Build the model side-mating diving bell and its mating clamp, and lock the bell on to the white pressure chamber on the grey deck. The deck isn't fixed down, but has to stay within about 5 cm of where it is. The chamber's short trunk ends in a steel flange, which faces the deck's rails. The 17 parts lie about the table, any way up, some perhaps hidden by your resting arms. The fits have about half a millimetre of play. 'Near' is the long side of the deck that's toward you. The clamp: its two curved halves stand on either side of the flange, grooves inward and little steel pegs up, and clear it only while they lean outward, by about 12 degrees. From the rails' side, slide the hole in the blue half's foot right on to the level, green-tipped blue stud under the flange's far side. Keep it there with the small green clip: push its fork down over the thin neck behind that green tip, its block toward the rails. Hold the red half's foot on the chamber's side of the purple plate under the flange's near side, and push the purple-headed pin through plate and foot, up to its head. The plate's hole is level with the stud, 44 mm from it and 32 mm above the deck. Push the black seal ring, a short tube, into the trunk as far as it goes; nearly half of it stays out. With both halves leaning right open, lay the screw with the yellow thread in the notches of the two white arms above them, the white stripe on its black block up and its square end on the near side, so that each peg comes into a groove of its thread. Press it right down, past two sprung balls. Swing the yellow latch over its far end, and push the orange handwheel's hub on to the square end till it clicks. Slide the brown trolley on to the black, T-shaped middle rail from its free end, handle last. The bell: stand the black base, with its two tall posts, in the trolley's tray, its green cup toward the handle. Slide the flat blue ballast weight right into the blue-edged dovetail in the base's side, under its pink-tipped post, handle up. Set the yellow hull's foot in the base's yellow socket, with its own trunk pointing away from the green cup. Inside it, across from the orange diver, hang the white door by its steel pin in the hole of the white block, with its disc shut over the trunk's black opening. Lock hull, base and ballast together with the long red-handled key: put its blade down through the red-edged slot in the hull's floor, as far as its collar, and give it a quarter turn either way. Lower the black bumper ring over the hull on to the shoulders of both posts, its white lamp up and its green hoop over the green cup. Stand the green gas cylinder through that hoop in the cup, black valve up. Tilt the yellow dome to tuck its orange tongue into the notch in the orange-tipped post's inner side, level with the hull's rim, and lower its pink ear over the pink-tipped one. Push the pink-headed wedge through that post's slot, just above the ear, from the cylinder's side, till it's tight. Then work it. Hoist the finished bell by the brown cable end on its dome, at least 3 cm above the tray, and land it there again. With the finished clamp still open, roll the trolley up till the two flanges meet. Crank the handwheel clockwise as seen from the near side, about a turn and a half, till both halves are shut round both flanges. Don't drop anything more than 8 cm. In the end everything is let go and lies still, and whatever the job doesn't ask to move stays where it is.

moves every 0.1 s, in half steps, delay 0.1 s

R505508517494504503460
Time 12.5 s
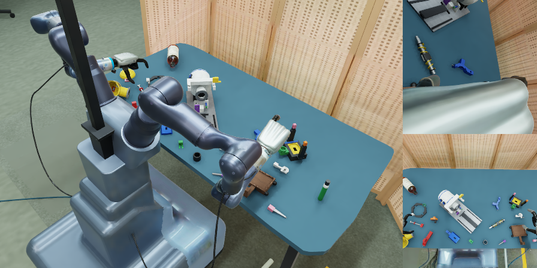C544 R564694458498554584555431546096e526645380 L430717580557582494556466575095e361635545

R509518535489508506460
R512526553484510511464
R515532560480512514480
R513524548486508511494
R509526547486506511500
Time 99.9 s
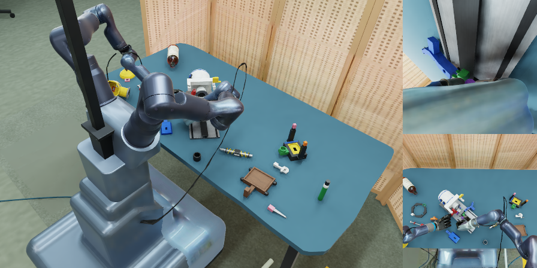C544 R501738532542567561419558492015e521664443 L488729549599489502511599502019e405634557

R497500505
R495500505e502490510
R495500505e502488512
R499498506
R499498506
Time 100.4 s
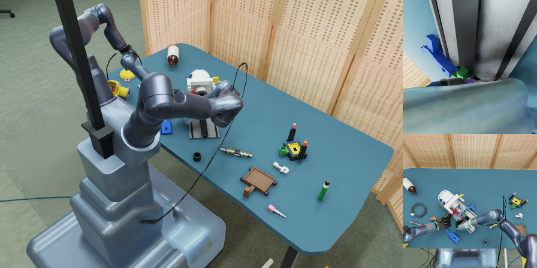C544 R501738533541567561419558492015e521662445 L488729549599489502511599502019e405634557

hold
hold
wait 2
R498500500498498500490
R498498500
R496498503
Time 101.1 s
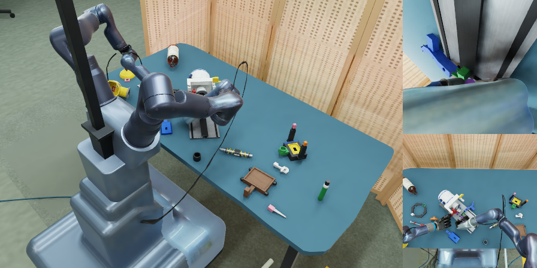C544 R501738534541568561419558491015e521662446 L488729549599489502511599502019e405634557

R497500505
R497500505
R497498505
R497498505
R497500505
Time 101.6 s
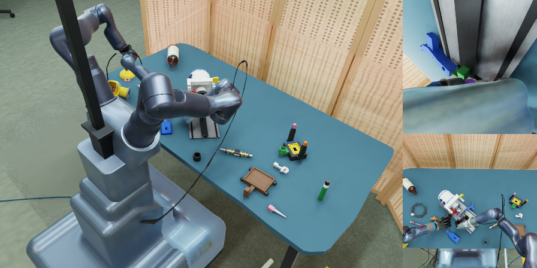C544 R501738534541568561419558491015e520661447 L488729549599489502511599502019e405634557

R496500503
hold
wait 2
L500500502502500500514
L500500502502500500510
L500500502498498500506
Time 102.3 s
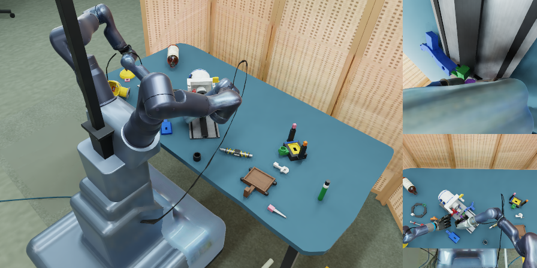C544 R501738535541568561419558491015e520661448 L488728549599488501511599503021e404634557

hold
hold
hold
hold
hold
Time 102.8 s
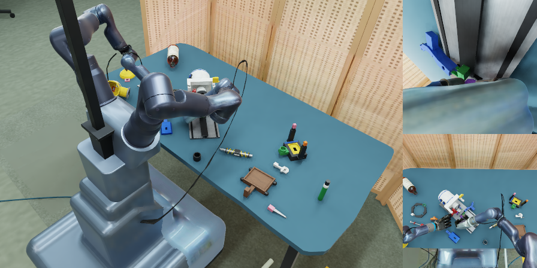C544 R501738535541568561419558491015e520661448 L488728549599489502511599503021e405634557

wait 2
R497500507
R496500513
R498498509
R497498505
R497500505
R497500505
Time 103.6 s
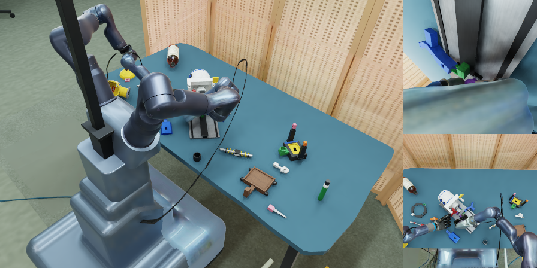C544 R500738537541568561419558490015e519661450 L488728549599489502511599503021e405634557

hold
hold
hold
R498498498500500502515 L500500498500502500508
R498498498500500502515 L500500498500502500508
R498500498500500502511 L504498497502502498505
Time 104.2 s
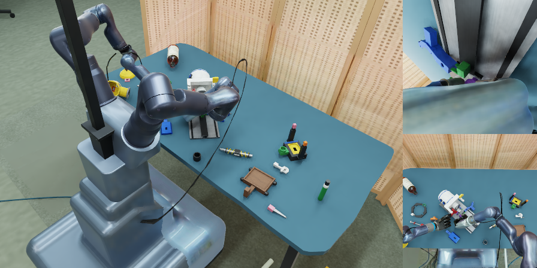C544 R499738537540568561418557490019e519661450 L488729549599489501511599502024e405634557

R508504499
R510504498
R508502499
R506500499
R504500499
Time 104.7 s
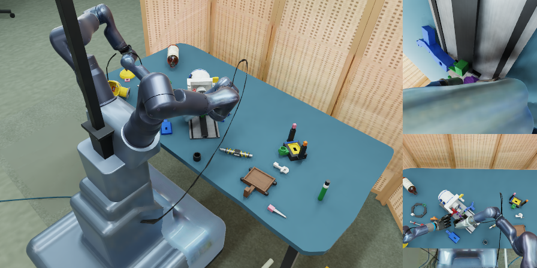C544 R499738537540568561418557490020e519661450 L488729549599489502511599503024e405634557

hold
hold
R503500493
R504500487
R503502483
R503502485500500498500
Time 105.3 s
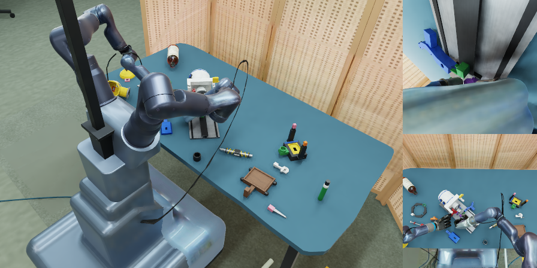C544 R500738535540568561418557491020e520661448 L488729549599489501511599503025e405634557

R503502485
R503502485
R504502487
R503502493
hold
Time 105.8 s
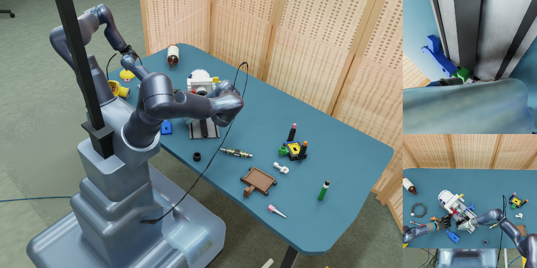C544 R501738532541568561419557491020e522662445 L488729549599489501511599503025e405634557

hold
hold
R499506504500498498478
R499510508500498498478
R497508507
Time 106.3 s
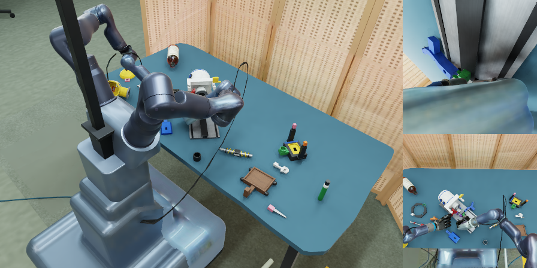C544 R502740533542568561420559490000e521662445 L488729549599489501511599503025e405634557

R494502503
R494500501
R494500501
R494500501
R496500501
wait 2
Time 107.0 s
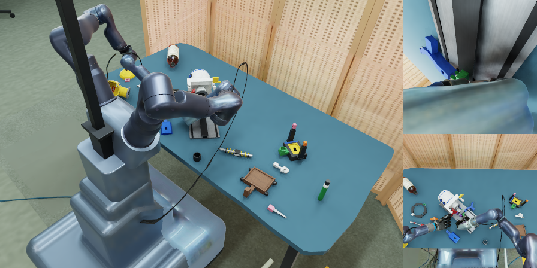C544 R501740533541568561419558490000e520662446 L488729549599489501511599503025e405634557

R497500507
R498498513500502500500
R498498511
R499498508
R500500510
R498500513
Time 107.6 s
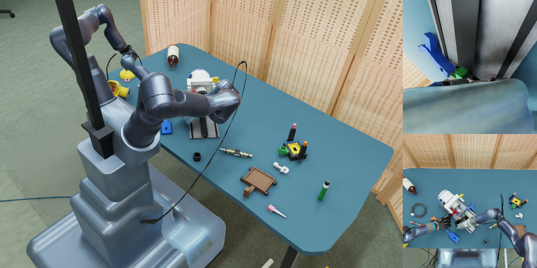C544 R501740535542568561419558491000e519662448 L488729549599489501511599503025e405634557

R498500513
R499498514
R499498514
R496498513
R496500513
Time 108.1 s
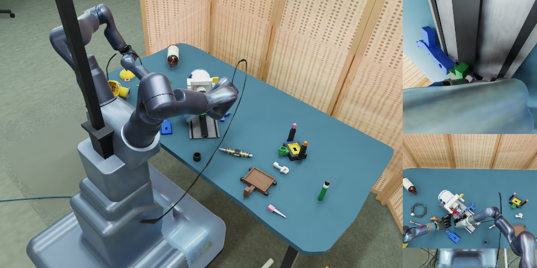C544 R501740538542568560419558491000e517661452 L488729549599489501511599503025e405634557

R498500511
R499498506
R499498506
R499500506e498488513
R499500506
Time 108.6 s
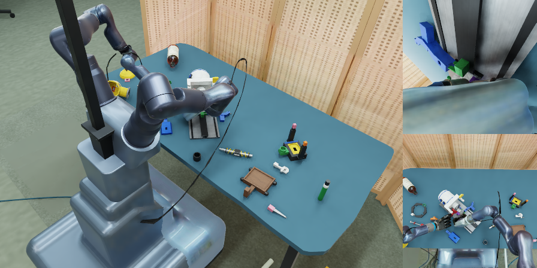C544 R500740540542568561419558490000e515660455 L488729549599489501511599503025e405634557

R501496508
R501496508
R500500500500500500500
hold
hold
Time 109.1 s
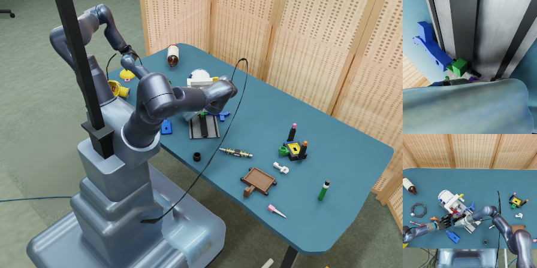C544 R500740540541569560419558490000e516658455 L488729549599489501511599503025e404634557

hold
R503484481 L476502500
R503470463 L453504501
R516476465502488489528 L445492500510506500533
R522484476504476479528 L451472499520514498533
R516486487505472475516 L465458507522514498517
R513488492505472475505 L474454505526516497505
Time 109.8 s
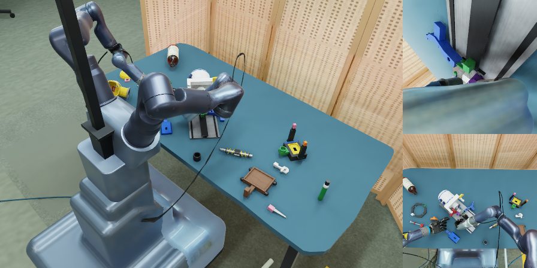C544 R500734534539564566426564482021e523656449 L478725548599487491514598512053e394631557

R511488494505470475500 L482450503528516497500
R509488494504470477500 L483452505526514497500
R511490496503470475500 L485450507526516497500
R509490496505470475500 L486450503528520497500
R509490496505470475500 L486450503530520496500
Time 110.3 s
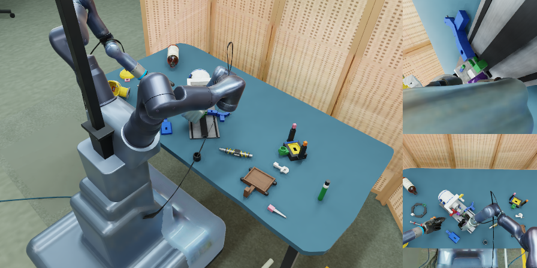C544 R502732533532552579448580468022e525651450 L473713547595490469521591535054e389619557

R512492498505470475500 L486452503530520496500
R512492498505470475500 L486454503530518496500
R512492498503470475500 L484458503530518498500
R512492498503470475500 L483462507530516498500
R512494498503470475500 L483466509530518498500
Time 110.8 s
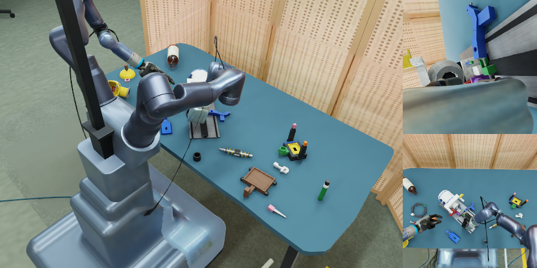C544 R504729533519543588477589462022e526646452 L469702547587499450532578554054e389607554

R512496500503470475500 L481472510531516500500
R512494500503470475500e501494504 L481476510533516500500
R512494500503470475500e500494502 L480484514533514500500
R512496500503470475500 L479492516533512502500
R514498499503470475500 L475502521533510504500
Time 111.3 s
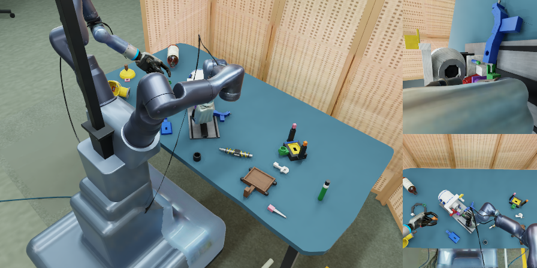C544 R506728532503537593507592463022e525643454 L464696550577517439542559569054e388600552

R514496501503470475500 L476508525533508504500
R514496501503472475500 L475518527533506504500
R513496504503472475500 L473526527533504504500
R514498501503470475500 L469536530533502504500
R515500503503470473500 L469540532533502504500
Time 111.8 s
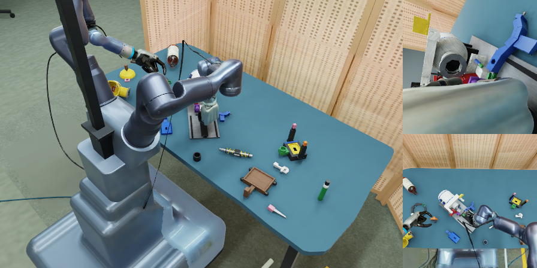C544 R509728533486536592536589471022e525640455 L458701557571540442547535581054e387602552

R517500503503470473500 L467538533533502504500
R513498504503470475500 L466536535534502506500
R514500501502470475500 L464534535534502506500
R514500501501470473500 L463532533535502504500
R515500503503470473500 L461528532535502504500
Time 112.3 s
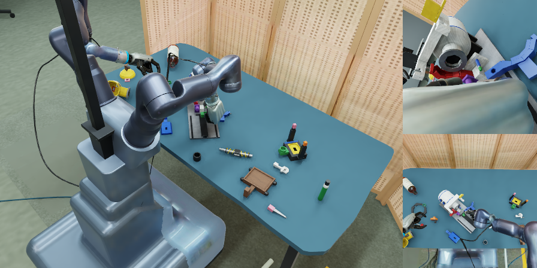C544 R512728533470539587561578486022e525638456 L449710566566561456549509587054e385614555

R515500503503470475500 L461524530534502506500
R515500503503470475500 L461518532534504506500
R515502503501470473500 L461514532535504504500
R513502504501470473500 L457512532536504506500
R513502504503470475500e503506495 L457510530534504506500
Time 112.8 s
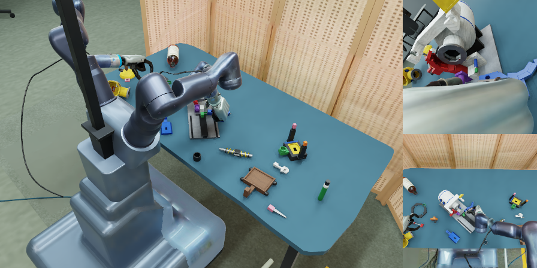C544 R516729534457546578579561507022e525636457 L439715574561576477553483583055e380627555

R513502502503470475500e505508493 L464508525529504505500
R514504499502470475500 L471508520523504504500e475530486
R510504498502470475500 L478506514516502501500e480522490
R512502500502470475500 L482502513514502501500
R514502499501470473500 L491502506508502501500
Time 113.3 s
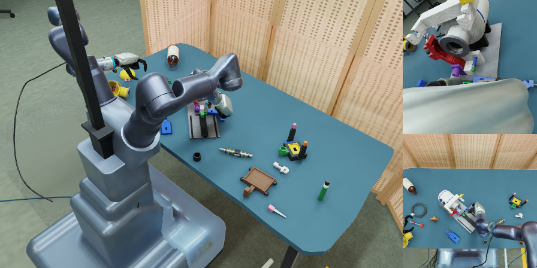C544 R518729535448556564585540533022e525637456 L431717581557582494556466575055e375635552

R516502499502472475500
R512504498502470475500
R514504497502470475500
R512502498502470475500
R512502498503470475500
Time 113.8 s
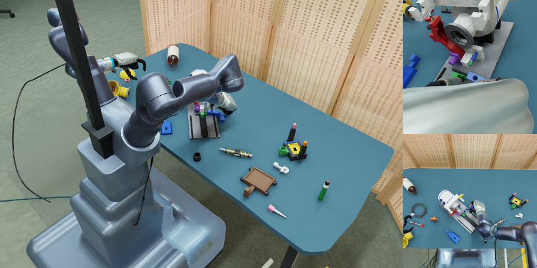C544 R521730535447566553581523554022e526637455 L430717581558582495556465575055e374636552

R510502498503470475500
R509504496502470475500
R507504495501470473500
R509502494501470473500
R509502494502470475500
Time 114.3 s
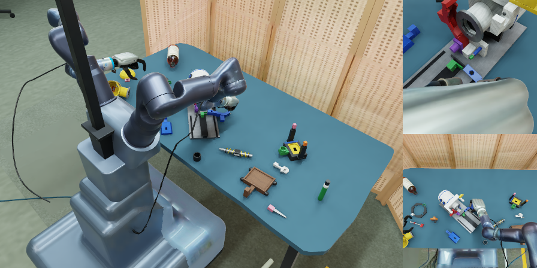C544 R523730535451578539565502576022e527638453 L430717581558582494556465575055e374636552

R509502494502470475500
R511502496502472475500
R511500496502470475500
R511500494501470473500
R511500494501470473500
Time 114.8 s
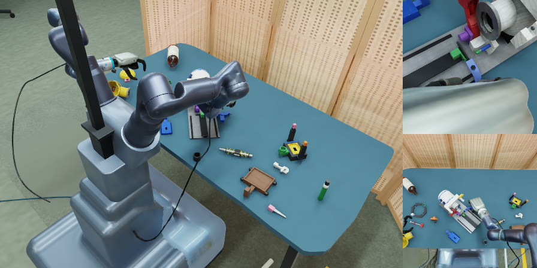C544 R524730534459586529543490590022e529639450 L430717581558582494556465575055e374636552

R507502495502470475500
R509502494502470475500
R509502492502470475500
R511502492502472475500
R509502492500476478500
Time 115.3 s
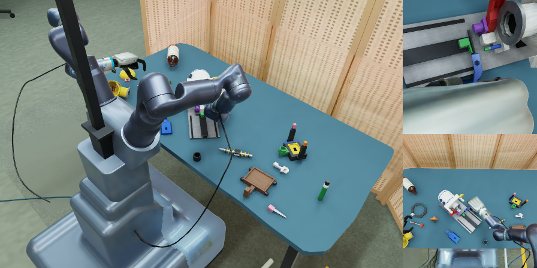C544 R525730533474594522512481597022e530639448 L430717581558582494556465575055e374636552

R507502495501478482500
R507500497499484486500
R507502495500488488500
R506500497501494494500
R504500497
